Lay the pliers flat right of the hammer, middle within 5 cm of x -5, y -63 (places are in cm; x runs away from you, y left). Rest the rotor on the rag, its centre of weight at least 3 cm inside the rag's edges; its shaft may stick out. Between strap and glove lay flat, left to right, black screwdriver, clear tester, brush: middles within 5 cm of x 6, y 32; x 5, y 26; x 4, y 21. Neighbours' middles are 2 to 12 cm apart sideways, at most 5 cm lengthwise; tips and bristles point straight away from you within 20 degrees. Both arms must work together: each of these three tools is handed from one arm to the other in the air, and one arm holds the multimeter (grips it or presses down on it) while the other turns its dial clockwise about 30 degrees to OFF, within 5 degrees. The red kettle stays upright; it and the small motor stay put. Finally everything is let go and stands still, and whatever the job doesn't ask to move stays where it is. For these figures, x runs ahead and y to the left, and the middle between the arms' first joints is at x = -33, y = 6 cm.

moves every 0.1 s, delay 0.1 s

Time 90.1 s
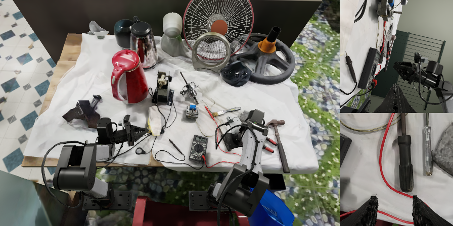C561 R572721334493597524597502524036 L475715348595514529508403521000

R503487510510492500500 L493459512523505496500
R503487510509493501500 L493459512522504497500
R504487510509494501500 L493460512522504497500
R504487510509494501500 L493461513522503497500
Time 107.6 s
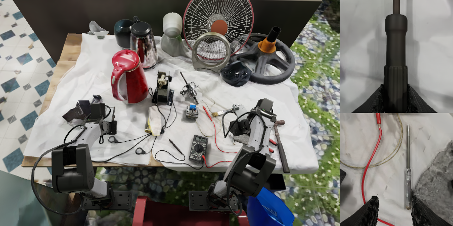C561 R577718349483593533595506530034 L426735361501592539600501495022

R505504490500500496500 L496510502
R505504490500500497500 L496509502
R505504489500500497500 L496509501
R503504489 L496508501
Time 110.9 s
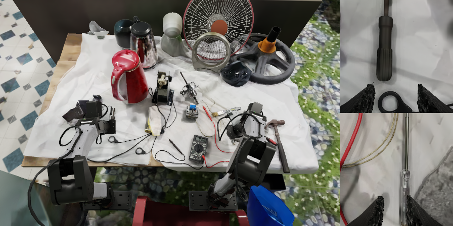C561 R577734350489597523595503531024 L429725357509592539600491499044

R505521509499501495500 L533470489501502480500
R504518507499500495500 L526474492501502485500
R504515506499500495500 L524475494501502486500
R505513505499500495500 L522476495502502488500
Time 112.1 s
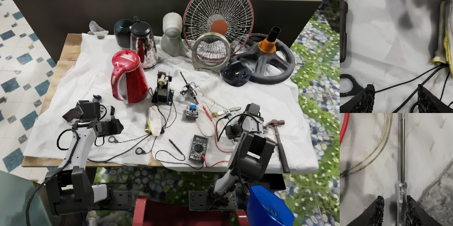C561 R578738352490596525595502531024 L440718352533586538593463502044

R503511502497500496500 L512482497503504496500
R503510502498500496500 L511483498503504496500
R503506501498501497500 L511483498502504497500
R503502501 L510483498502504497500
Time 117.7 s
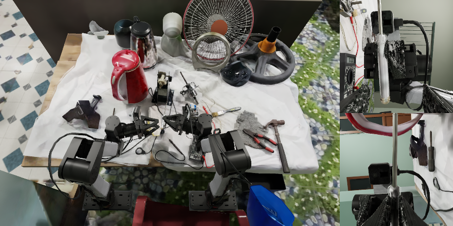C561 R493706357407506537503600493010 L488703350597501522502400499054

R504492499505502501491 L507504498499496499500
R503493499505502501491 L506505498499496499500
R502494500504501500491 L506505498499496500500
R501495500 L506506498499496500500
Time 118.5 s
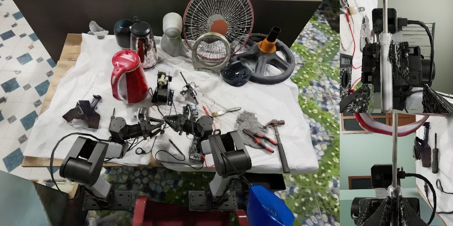C561 R493704356408503538502600498010 L493702349597501523501400499054

L498506499499497500500
L498506498499497500500
L498505498
L499503498
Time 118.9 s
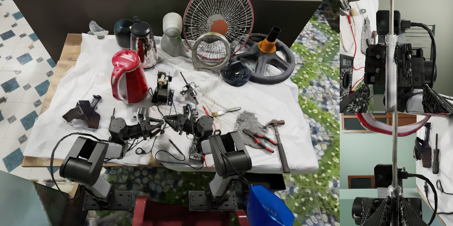C561 R493704356408502538502600499010 L493703349597502525502400500054

hold
hold
hold
hold
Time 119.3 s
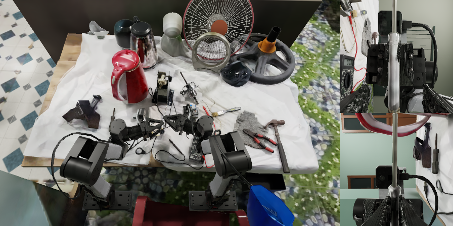C561 R493704356408503538503600499010 L493704349596501526502400499054

L500501500499501500460
L500501500499501500460
L500501499499501500466
L500499499500500500486
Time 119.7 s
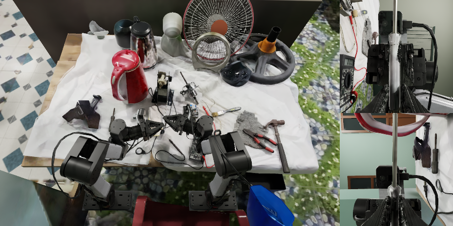C561 R493704356408503538503600499010 L493704349596502526502400500013

L500498500501500500491
L500498500501500500491
L500498499501500500491
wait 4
R500500500500500500531
R500500500500500500531
R500500500500500500523
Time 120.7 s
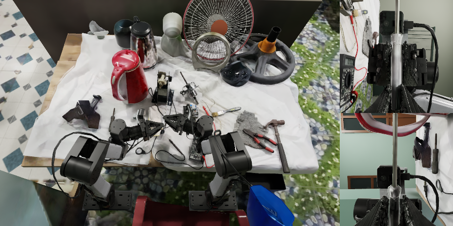C561 R493704356408503538503600499028 L493704349596502526502400501010

hold
hold
hold
R515500501501501499500 L491500501
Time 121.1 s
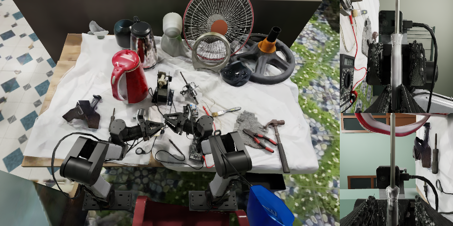C561 R493704356408503538503600499040 L493704349596501526501400500010

R530500501501501498500 L481501503
R543500500502501497500 L472501504
R530501493502497497500 L477500502
R519504497504496491500 L476502498500503504491
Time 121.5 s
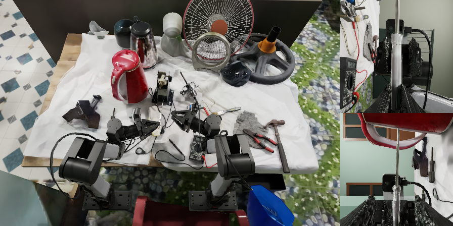C561 R504702360411503546504600501040 L487704351596501529501400500010

R513507504506497485500 L472505497500504507491
R515505514510499481500 L473509497499503512491
R519503523513502479500 L478513498498503515491
R519509523511503478500 L486514497497504516491
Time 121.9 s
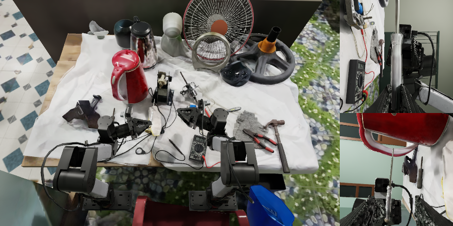C561 R510701364413511548518598510040 L478703351595507531509400496010

R519513523510504477500 L487517496496503517491
R520511525511506476500 L485520495494502517491
R521508526512506476500 L485519495494501518491
R522507526513505475500 L484517496495500518491
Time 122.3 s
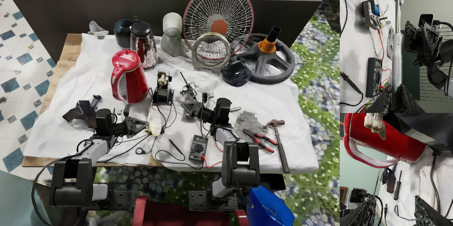C561 R516703373420523555540590520040 L475706351593523529525403494010

R524508527512505475500 L483516496496499518491
R525510526511503474500 L483515496497499518491
R525515524509501474500 L482512497497499518491
R525520521507499473500 L482510498498499519491
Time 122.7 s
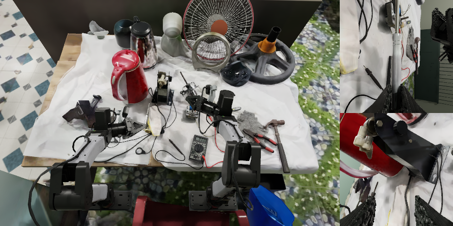C561 R524701382430533563561573530040 L471710350587539530542409495010

R525523518505497473500 L482508498498499519491
R524523514503494473500 L482508497498498518491
R523522511501492473500 L482508497498498518491
R522523507500491473500 L482507498498498518491
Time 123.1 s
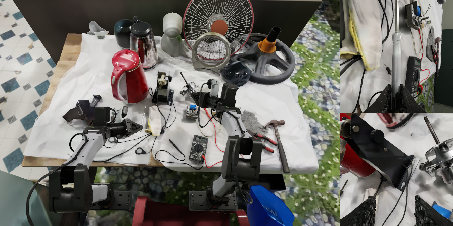C561 R532703388440545566578551536040 L467713350578554531558419495010

R521524504498490473500 L483506499499499518491
R521526503497490473500 L483505500499499518491
R521526503497489473500 L483505499499499518491
R522526502497489473500 L484504499499499518491
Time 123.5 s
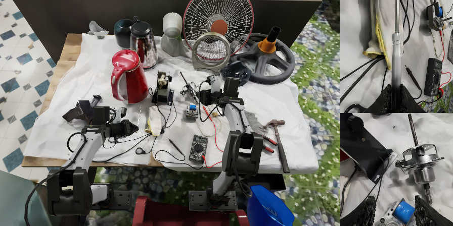C561 R538705392449559563586527544040 L462715350567567533572430495010

R522525502497489474500 L484504499499499518491
R523524501496488474500 L484504499499499518491
R524523501496488475500 L484504499499499519491
R524523500495486475500 L483503499499499519491
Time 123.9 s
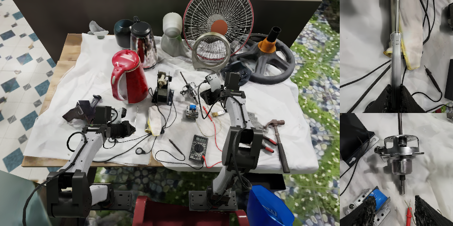C561 R545708394461571559585503553040 L458718350554577535583444495010

R524523498494485476500 L483502500499498519491
R523523496492483478500 L482502500500498519491
R523522493491482479500 L481502500500498519491
R522522491489480481500 L480502500500498519491
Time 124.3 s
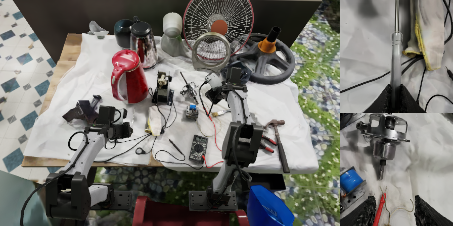C561 R552710396472580553575484564040 L454720350539585536592460495010

R521522488488479482500 L480503500499498519491
R519521486486478484500 L480504499499498519491
R518522482485477485500 L480504499499498519491
R517521481484477486500 L479506500499497519491
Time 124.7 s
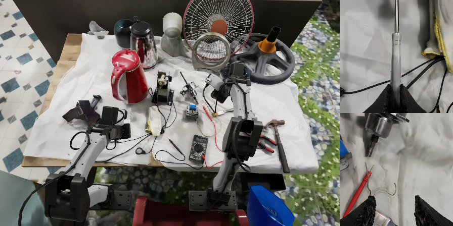C561 R559711396479587544557474578040 L450721350524589538597476495010

R517522480483477486500 L477508501499497520491
R517521479482477486500 L476518507498497518491
R517522479482478486500 L475527513498497517491
R511520479484484491500 L480526511497498512491
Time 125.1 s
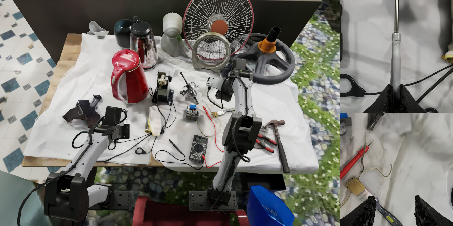C561 R564712395486593533534473590040 L446723351509591540600492496010

R510520479484486492500 L483527513498498508491
R510519481485487493500 L486523516499499504491
R510518484486488494500 L487524518499499503491
R508518484487490496500 L488522513499498502491
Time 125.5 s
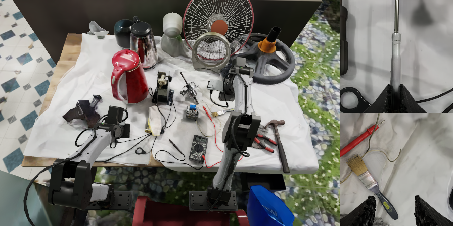C561 R568713393493597525518477596040 L443730355503592540600499496010

R509518483486489494500 L491518510
R511518483486488493500 L492517507
R512518484486487493500 L492518505
R507518484487491496500 L492516502497499501491
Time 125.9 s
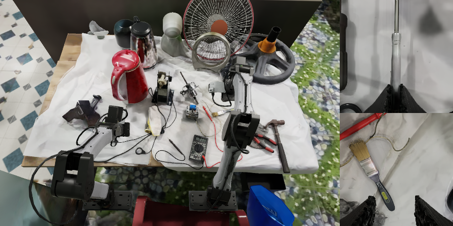C561 R571714392500598519503481598040 L442734359502591541600500496010

R507518484487492496500 L493514501497499501491
R507517484487492496500 L494513501497499501491
R508517485487491495500 L495514500497498501491
R509518485487490495500 L494515498496498501491
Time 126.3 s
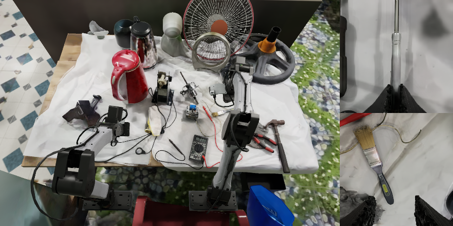C561 R573714391504599515495485599040 L441735360502591542600500495010

R506518484487492496500 L494514498496498501491
R503517486488495499500 L494512498496498501491
R501515487490498500500 L494511497496498501491
R499515488491499501500 L494511497496498501491
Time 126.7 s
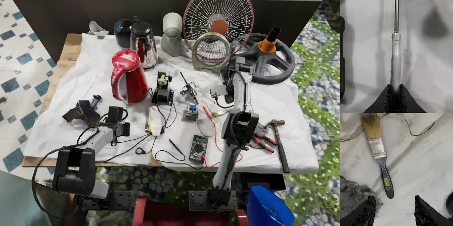C561 R575715391508599512487489599040 L441736360502591542600500495010

R499515487491499502500 L494511497496498501491
R498515487491500502500 L495509497497498501491
R498515488491500502500 L496505498
R499512491493500502500 L498502499
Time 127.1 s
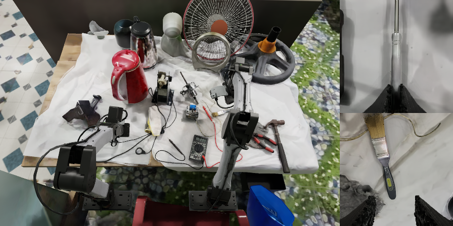C561 R575716389508599509486492599040 L440738359501592539600501496010

R499506494496500501500
R500499498
R500496500
R500496501
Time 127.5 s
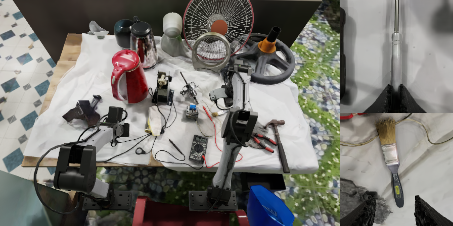C561 R575720387507600503486498599040 L440738359500592539600501497010

R500497502
R500497502
R500498501
R500498501
R500498501
R500498501
R500498501
R499511500500498500500 L500500500500500500524
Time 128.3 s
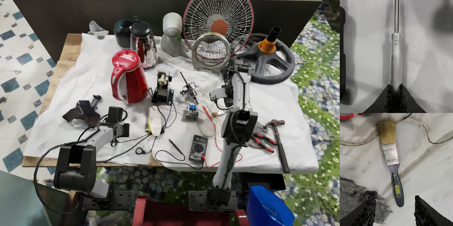C561 R575719387507600503486498599040 L440738359500592539600501497010

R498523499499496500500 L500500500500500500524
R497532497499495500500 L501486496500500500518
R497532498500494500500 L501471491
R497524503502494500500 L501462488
